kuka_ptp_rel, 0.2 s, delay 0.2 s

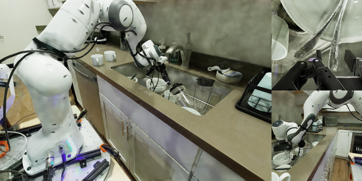R joints 9 46 0 -88 -52 140 101, 761 43 -106, 34 -45 -83, 78 63 -2, 47. Camera -18 -491 345, 55 66 -50, 77 -64 0

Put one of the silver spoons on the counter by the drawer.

GRIP(46.4)
